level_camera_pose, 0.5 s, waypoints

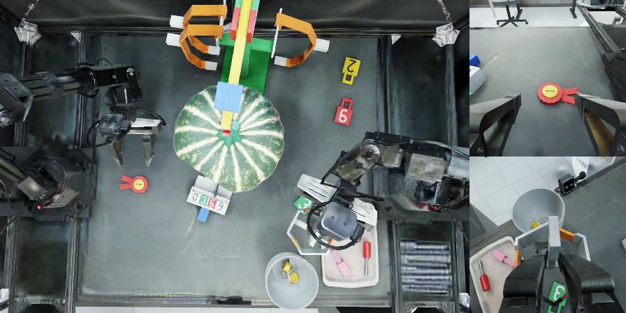R 160 636 -99, -29 61 -73, -87 14 46, 8. L -257 786 55, -2 44 -90, -100 1 3, 62. Camera 853, 0 100 9, 100 0 0
R540659225471561427413514546008 L436696264498544410400501503062

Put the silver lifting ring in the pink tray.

R566680219526552419404509475000 L433701258493540409400498506063
